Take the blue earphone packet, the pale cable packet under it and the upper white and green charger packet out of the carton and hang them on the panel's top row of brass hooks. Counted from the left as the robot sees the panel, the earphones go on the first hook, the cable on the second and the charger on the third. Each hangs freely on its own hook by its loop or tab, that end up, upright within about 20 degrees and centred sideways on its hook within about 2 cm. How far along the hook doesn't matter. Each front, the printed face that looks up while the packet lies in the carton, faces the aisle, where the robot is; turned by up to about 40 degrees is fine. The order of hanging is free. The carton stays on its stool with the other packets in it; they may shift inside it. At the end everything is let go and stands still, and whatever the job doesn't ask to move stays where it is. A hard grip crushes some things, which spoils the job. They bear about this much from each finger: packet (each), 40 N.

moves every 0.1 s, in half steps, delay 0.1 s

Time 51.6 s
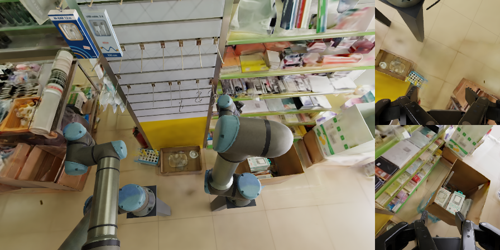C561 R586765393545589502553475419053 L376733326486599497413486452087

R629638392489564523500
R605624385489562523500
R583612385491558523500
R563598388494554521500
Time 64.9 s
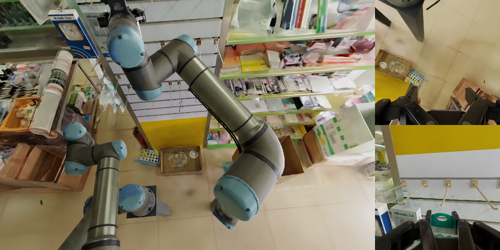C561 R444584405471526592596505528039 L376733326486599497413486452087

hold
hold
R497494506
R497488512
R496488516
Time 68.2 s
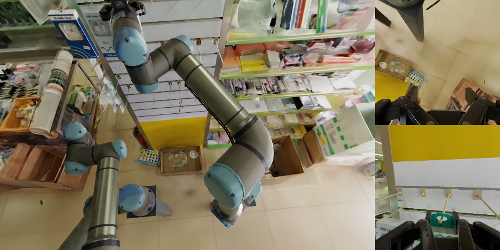C561 R442583417470513595596502530039 L376733326486599497413486452087

R499502508506500501490
R497504506
R498504504
R500504502
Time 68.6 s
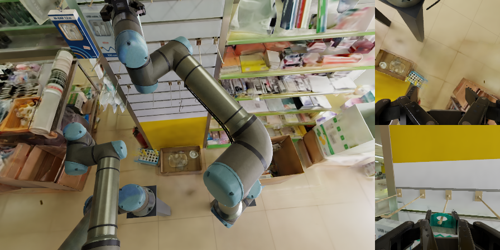C561 R442583418470511595595502530039 L376733326486599497413486452087

R500504502
hold
hold
hold
R500500500500500500520
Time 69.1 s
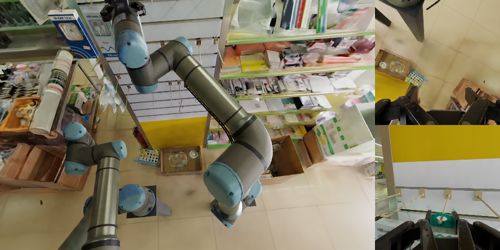C561 R442583418470511595596502530039 L376733326486599497413486452087

R500502500500500500520
R500502500500500500520
R500502500500500500516
R506486479500500500508
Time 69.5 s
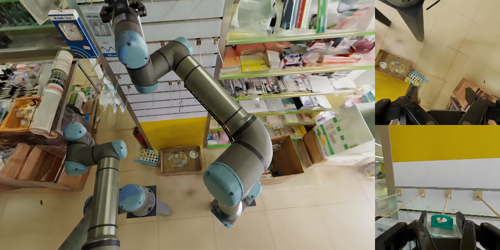C561 R442583418470511595596502530057 L376733326486599497413486452087

R513472459500500500506
R519462442500500500511
R519462442500500500507
R519464440500500500511
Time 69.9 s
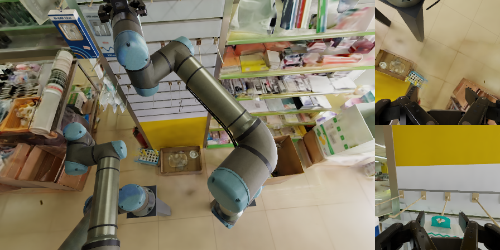C561 R444579411470511595596502530067 L376733326486599497413486452087

R519464442500500500507
R519462440500500500511
R519462442500500500507
R519460440500500502511
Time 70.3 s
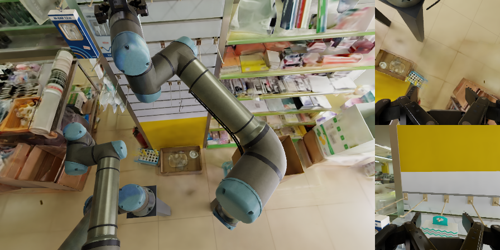C561 R447573401470511595596502530078 L376733326486599497413486452087

R519460442502500502507
R512474461502500500505
R506486483
R502496498
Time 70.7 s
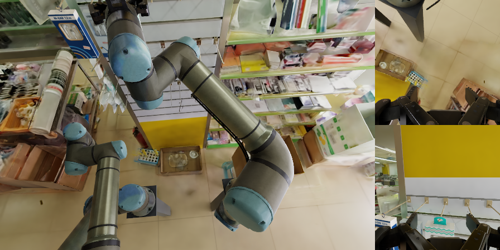C561 R450567392470510595596502530087 L376733326486599497413486452087

R502496498
hold
hold
hold
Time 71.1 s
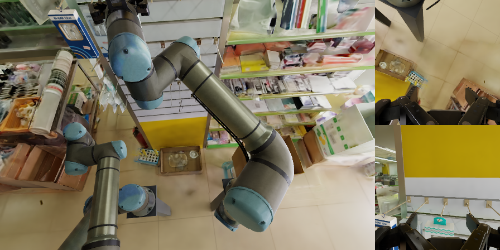C561 R450567392470510595596502530087 L376733326486599497413486452087

hold
hold
hold
hold
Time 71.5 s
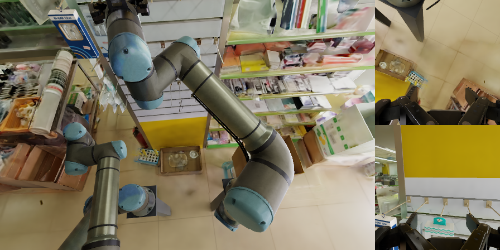C561 R450567392470510595596502530087 L376733326486599497413486452087

hold
hold
hold
hold
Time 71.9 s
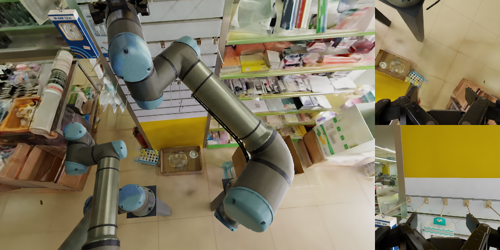C561 R450567392470510595596502530087 L376733326486599497413486452087

hold
hold
hold
hold
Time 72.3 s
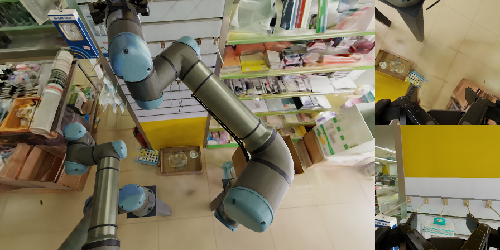C561 R450567392470510595596502530087 L376733326486599497413486452087

done
